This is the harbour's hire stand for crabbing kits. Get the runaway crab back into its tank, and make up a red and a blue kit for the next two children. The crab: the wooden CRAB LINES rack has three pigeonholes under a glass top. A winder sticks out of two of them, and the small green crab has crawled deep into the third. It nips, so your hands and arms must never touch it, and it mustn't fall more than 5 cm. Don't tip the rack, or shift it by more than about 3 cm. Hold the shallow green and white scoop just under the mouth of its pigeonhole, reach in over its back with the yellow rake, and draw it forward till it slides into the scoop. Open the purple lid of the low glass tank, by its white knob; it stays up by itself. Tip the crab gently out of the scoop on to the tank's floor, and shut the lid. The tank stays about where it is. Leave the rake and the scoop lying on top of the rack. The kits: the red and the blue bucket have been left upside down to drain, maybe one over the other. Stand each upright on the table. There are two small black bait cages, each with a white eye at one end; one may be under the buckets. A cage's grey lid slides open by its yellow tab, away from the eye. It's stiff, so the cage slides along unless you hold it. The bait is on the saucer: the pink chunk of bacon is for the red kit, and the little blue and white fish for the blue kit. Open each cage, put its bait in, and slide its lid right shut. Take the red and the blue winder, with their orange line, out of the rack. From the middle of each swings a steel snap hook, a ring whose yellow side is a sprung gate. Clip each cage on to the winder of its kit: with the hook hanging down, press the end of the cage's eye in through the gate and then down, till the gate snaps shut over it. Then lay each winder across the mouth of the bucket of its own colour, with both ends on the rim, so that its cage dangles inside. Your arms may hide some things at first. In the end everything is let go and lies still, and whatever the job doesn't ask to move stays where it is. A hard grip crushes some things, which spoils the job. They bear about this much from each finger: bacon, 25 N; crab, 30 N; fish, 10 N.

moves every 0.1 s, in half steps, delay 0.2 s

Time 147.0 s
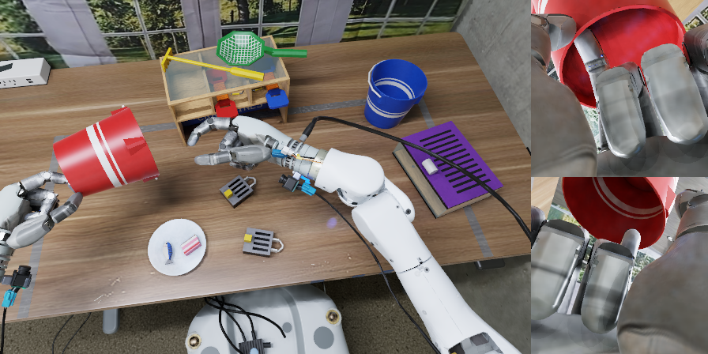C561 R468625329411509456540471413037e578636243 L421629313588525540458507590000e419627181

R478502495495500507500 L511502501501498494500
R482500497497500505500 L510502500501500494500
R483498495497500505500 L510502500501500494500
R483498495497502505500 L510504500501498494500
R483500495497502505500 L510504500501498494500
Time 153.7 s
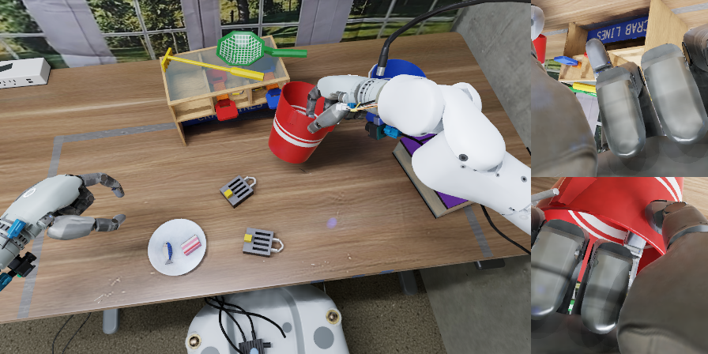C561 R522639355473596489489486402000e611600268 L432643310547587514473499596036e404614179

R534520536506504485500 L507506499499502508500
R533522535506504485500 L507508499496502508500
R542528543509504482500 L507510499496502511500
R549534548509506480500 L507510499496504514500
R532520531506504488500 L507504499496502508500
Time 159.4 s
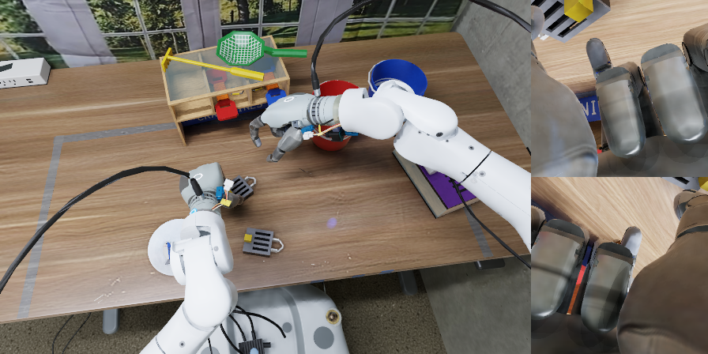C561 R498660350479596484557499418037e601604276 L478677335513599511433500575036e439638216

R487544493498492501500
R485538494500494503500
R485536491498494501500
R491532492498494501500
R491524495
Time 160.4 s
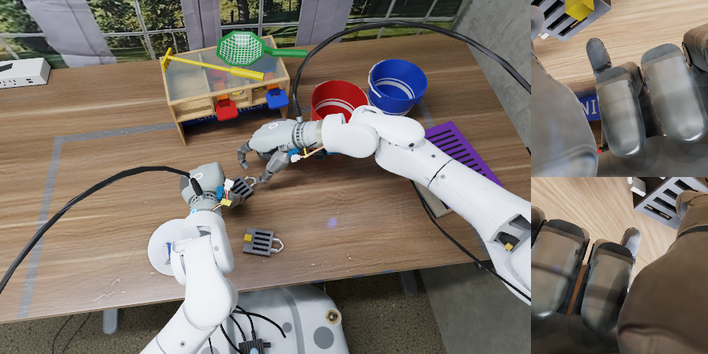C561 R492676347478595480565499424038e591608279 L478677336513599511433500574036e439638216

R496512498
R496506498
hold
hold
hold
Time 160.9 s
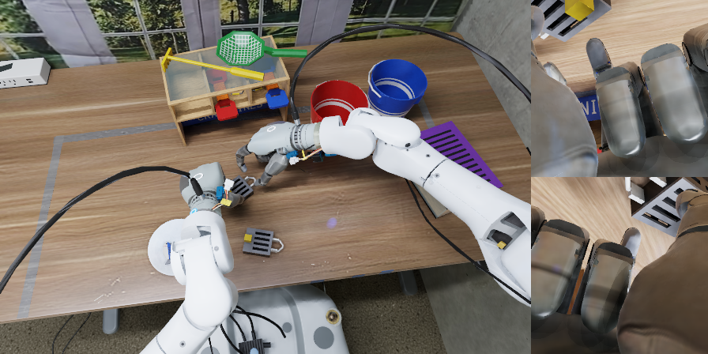C561 R491678347478595479567499425038e588609280 L478677336513599511433500574036e439638216

R493520503
R489540509500502503500
R494546505 L493514508
R503542503 L488528514503502500500
R501534502 L489536509
R501530502 L493538498
R502518499499500498461 L498526494497500500462
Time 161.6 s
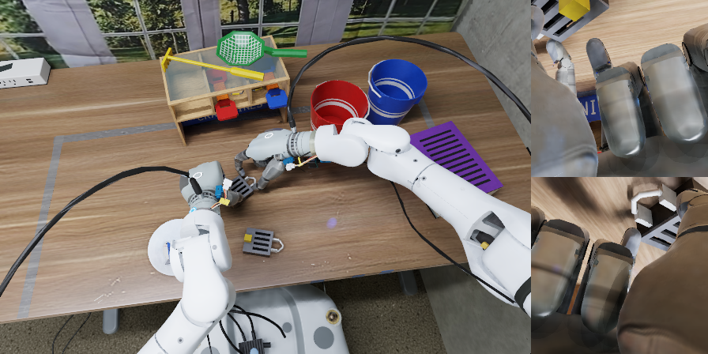C561 R489687348477595480566500425038e584610281 L476680338513598513434499575036e439638216

R503508500499500498461 L501512494497500500462
R502500499500500500476 L499502498498500501492
R502500499500500500476 L497502500498500501492
R502502499500500500476 L499502498500500500492
L487502490
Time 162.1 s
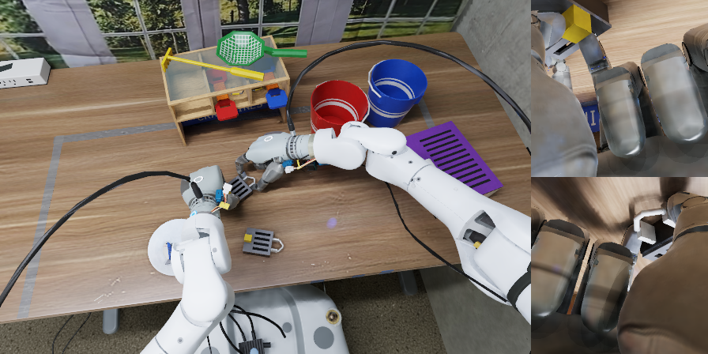C561 R489689348477595479566500425027e582611281 L477683337513598512434500575012e439638214

L477502480
L469502474
L467502472
L467502472
L467502472
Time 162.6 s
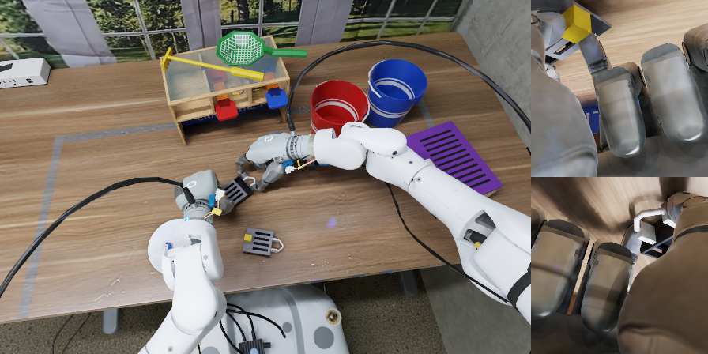C561 R489689348477595479566500425027e582611281 L472683334513598512434500575012e436638210

L470502475
L471502477
L477502480
L481502482
L487502490
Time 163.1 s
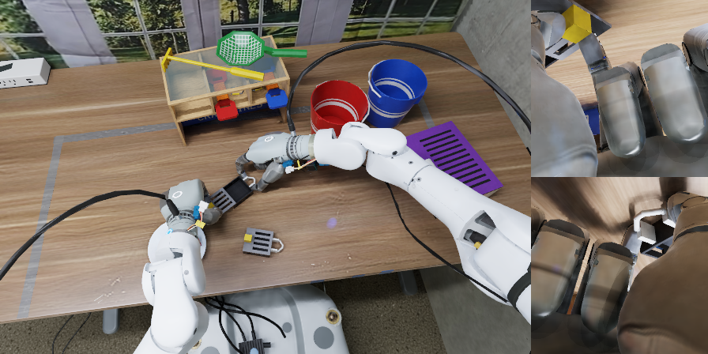C561 R489689348477595479566500425027e582611281 L466683328513598512434500575012e431637204

L491502495
R504500505 L493502498498498501533
R504500505 L493502498498498501533
R504500505 L495502497498498501523
hold
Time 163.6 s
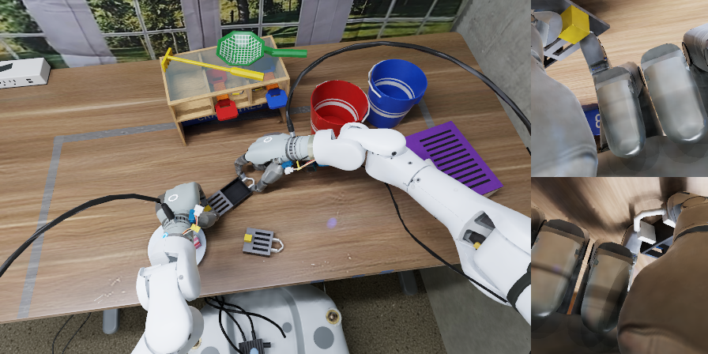C561 R489689348477595479566500425027e582611281 L464684327513598512433500575036e430636203

hold
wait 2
L500478497
L499458493
L493458469497504497500
L489476445493506495500
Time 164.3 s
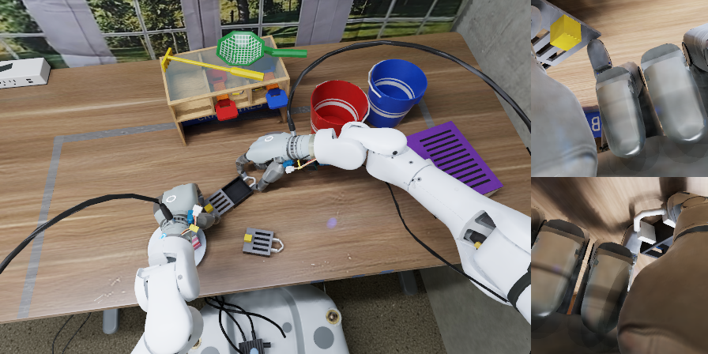C561 R490689348477595479566500425027e582611281 L464681326512599511433500575039e429636202

L488494456495504497500
L491500456493504495507
L488500450493504495507
L484500448493502498500
L489500460493502498500e474482474
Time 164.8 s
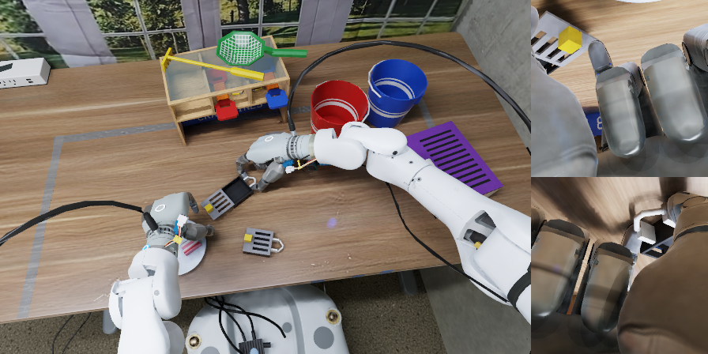C561 R490689348477595479566500425027e582611281 L462678315517598505437507577045e422633195

L493504469495502497500e477484480
L491506476
L492508478499502498500
L495506481
L493504485497502500500
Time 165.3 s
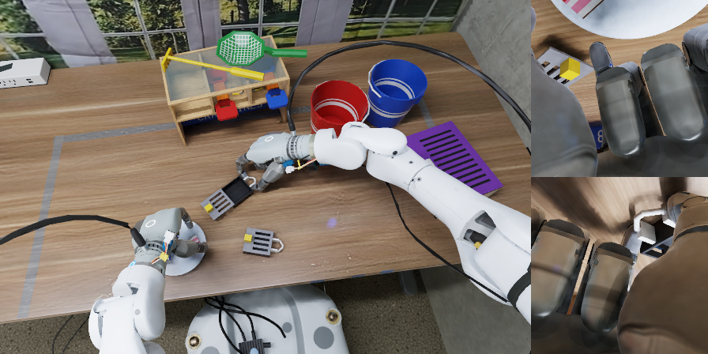C561 R490689348477595479566500425027e582611281 L460679307519598501439511578045e418629190

L496504485
L496504485
L496504485499500498500
L498502491
hold
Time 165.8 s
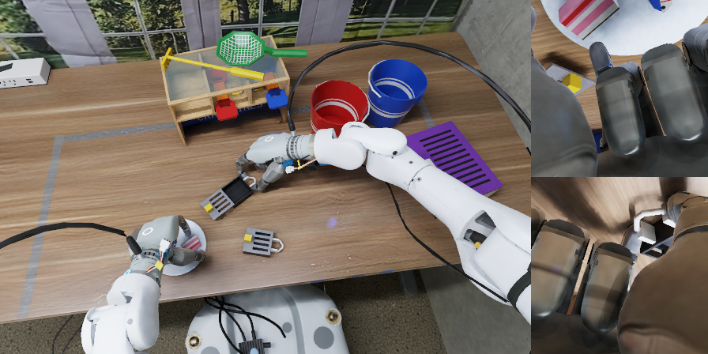C561 R490689348477595479566500425027e582611281 L459680303519598499439513579045e416628187

hold
hold
L493502511500492497500
L487508518501482494500
L488516520502486496500
L494522515
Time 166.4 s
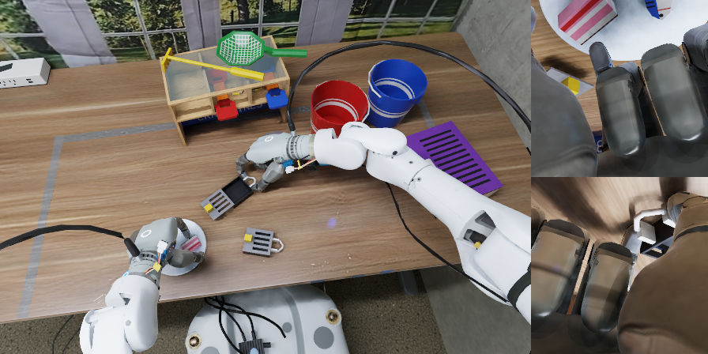C561 R490689348477595479566500425027e582611281 L457681305521598500435514575045e417628186

L498522507500500500492
L495518504500500500491
L497514503500500500491
L497514500
L500510500499500498493
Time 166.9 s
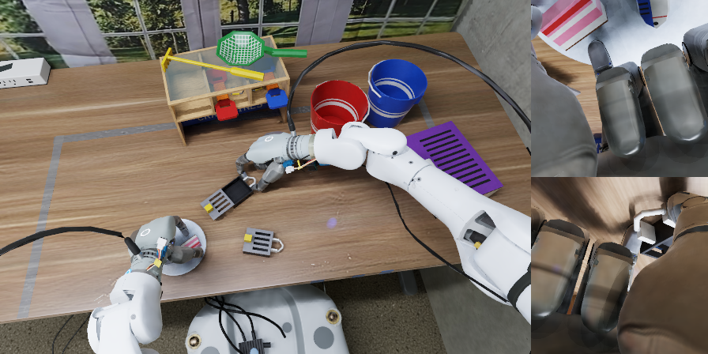C561 R490689348477595479566500425027e582611281 L457685307522598501434514574036e420630186

L502506499499500498495
hold
hold
hold
hold
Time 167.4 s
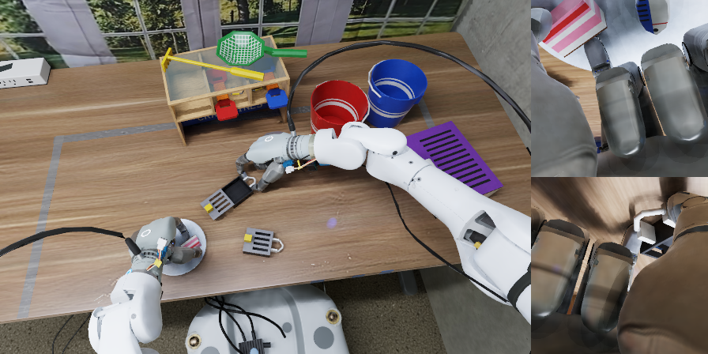C561 R490689348477595479566500425027e582611281 L457686306522597501434515574027e420630186

L500502500500500500495
L500500500500500500495
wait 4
L500492500
L500484500
L498468501
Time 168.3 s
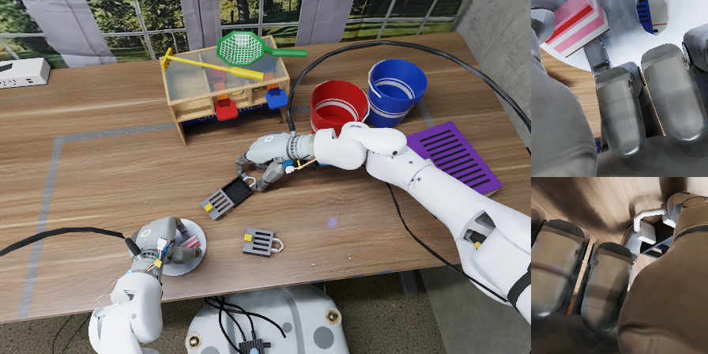C561 R490689348477595479566500425027e582611281 L457686306522597500434515574024e420630187

L498454504
L498446507
L501444507
L501466504
L502484506
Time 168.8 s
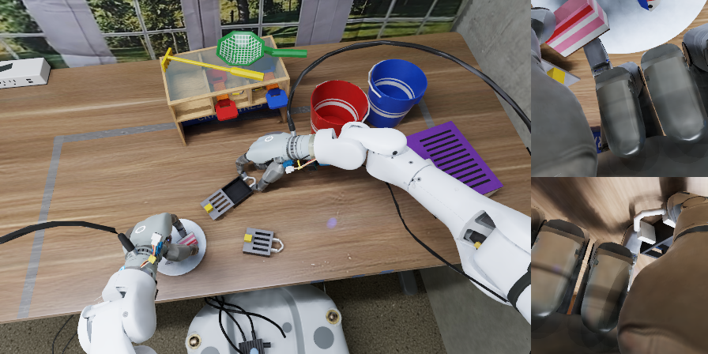C561 R490689348477595479566500425027e582611281 L456677306522597500434515574024e418629188

hold
hold
L518500526503500503500
L536502551504498505500
L548502559505500503500
L549504561505500503500
